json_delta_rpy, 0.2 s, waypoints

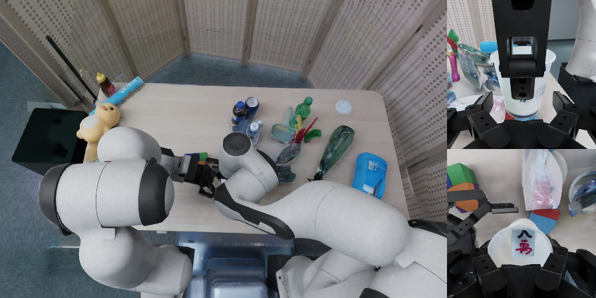R 299 36 165, -1 0 -100, -10 -99 0, 61. L 300 49 132, -10 -96 -27, -99 10 0, 80. Camera 39 54 1104, 37 2 -93, 8 -100 1

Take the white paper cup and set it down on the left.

{"right": {"position": {"x": 0.3, "y": -0.2, "z": -0.2}, "rotation": {"roll": 0.0, "pitch": -0.1, "yaw": 0.1}}, "left": {"position": {"x": 0.2, "y": -0.9, "z": -0.7}, "rotation": {"roll": -0.1, "pitch": 0.0, "yaw": 0.1}, "grip": 0.92}}
